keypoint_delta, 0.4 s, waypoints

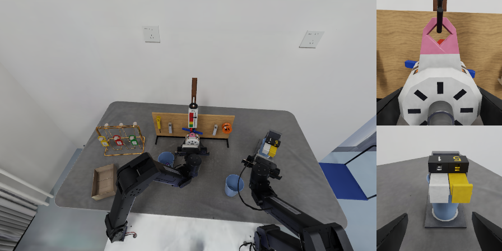R 372 699 407, 50 26 83, 86 0 -52, 69. L 28 702 511, 4 10 99, 100 -4 -3, 74. Camera 845, 1 75 67, 100 -1 0

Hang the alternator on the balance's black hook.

R500501500496499503503499498 L497520500490509498515502499
